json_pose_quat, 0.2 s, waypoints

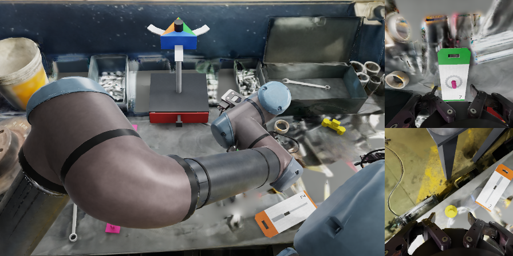R 311 -479 61, 0 1 -100, 54 84 0, 87. L 612 -185 14, 38 11 -92, -28 96 0, 87. Camera 5 3 847, 59 -4 -81, -3 -100 3
{"right": {"position": [0.311, -0.479, 0.061], "rotation": [0.003, -0.283, -0.959, -0.002], "gripper": 0.087}, "left": {"position": [0.612, -0.185, 0.014], "rotation": [0.202, -0.138, 0.969, 0.029], "gripper": 0.087}}

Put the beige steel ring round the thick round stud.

{"right": {"position": [0.311, -0.478, 0.061], "rotation": [0.002, -0.283, -0.959, -0.001], "gripper": 0.088}, "left": {"position": [0.612, -0.186, 0.034], "rotation": [0.203, -0.138, 0.969, 0.027]}}
